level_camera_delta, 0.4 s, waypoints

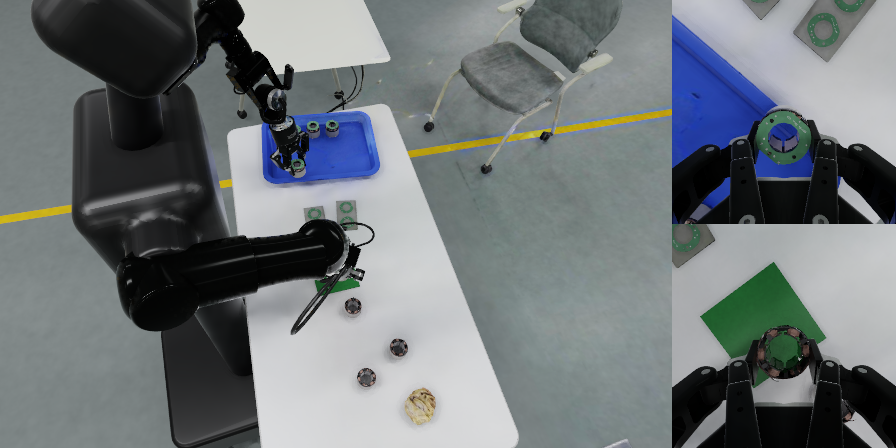R 17 1075 533, 11 94 33, 94 1 -35, 47. L -116 1063 881, 21 96 -18, -68 1 -73, 46. Camera 1146, 0 84 54, 100 0 0

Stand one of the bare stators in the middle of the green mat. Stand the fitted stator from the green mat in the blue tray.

R481533529500496499490 L465541566501502502490
